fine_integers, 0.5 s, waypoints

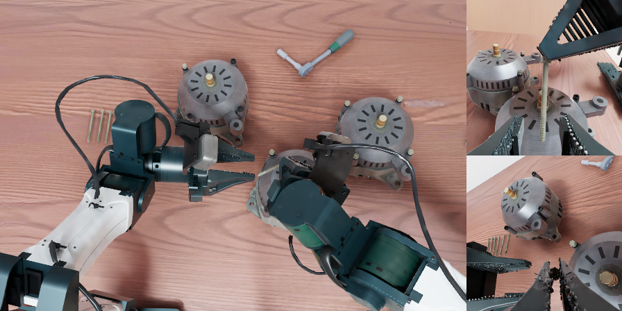R 240 -22 232, 78 33 -53, 1 -86 -52, 8. L 246 41 198, 3 -99 -14, -100 -3 4, 24. Camera -3 1 921, 35 8 -93, 5 -100 -7
24017,-2158,23186,-23654,3063,-11482,795,24636,4083,19776,13523,-12607,11309,2427

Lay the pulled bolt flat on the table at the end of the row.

24068,-2121,23463,-23556,3078,-11467,396,24661,1024,19128,13221,-12912,11387,2438
